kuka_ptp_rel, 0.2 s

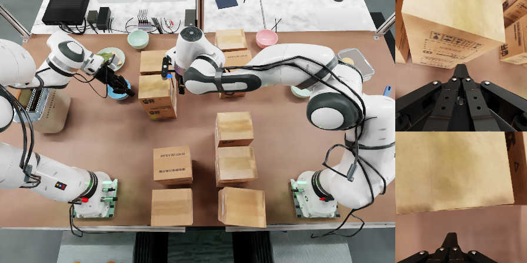R joints 36 39 24 -81 -12 127 -28, 431 109 206, 4 20 -98, 100 -2 4, 0. L joints -22 1 18 -136 -45 113 97, 414 344 207, -26 -63 -73, -91 -10 41, 1. Camera -96 15 1025, 36 1 -93, 0 -100 -1

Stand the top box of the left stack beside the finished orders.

R: PTP_REL {A1 -0.21, A2 0.12, A3 0.34, A4 -0.01, A5 -0.29, A6 0.04, A7 0.18}
L: PTP_REL {A1 -0.01, A2 -0.04, A3 0.05, A4 -0.12, A5 -0.45, A6 0.16, A7 0.12}
L: GRIP(0.0)
